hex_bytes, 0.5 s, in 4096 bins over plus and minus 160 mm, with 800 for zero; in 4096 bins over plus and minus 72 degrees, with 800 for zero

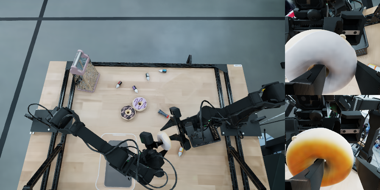R 96 817 185, -93 0 -36, -31 -50 81, 40. L 98 840 139, 80 34 50, 30 51 -81, 32. Camera 1034, 0 91 41, 100 0 0

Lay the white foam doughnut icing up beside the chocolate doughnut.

82C82E6CC8008008007F080E80C7FA7FA8057FECCB
